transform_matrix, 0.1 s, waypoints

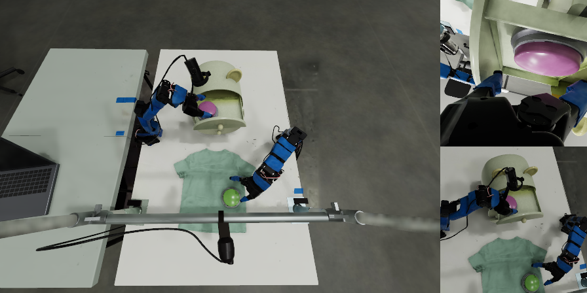R -264 -105 101, -53 41 -74, -79 -56 25, 77. L 8 35 234, 0 -78 -62, 96 17 -23, 77. Camera -275 -21 671, 33 1 -94, 6 -100 1
right matrix: 0.317 -0.789 -0.526 -0.264 -0.716 -0.563 0.413 -0.105 -0.622 0.246 -0.743 0.101; gripper: 0.077
left matrix: -0.287 0.958 -0.005 0.008 0.594 0.174 -0.785 0.035 -0.751 -0.228 -0.619 0.234; gripper: 0.077

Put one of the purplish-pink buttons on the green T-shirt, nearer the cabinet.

right matrix: 0.277 -0.807 -0.522 -0.245 -0.736 -0.528 0.425 -0.104 -0.618 0.266 -0.740 0.107; gripper: 0.064
left matrix: -0.284 0.959 -0.008 0.012 0.578 0.164 -0.799 0.034 -0.765 -0.232 -0.601 0.226; gripper: 0.078
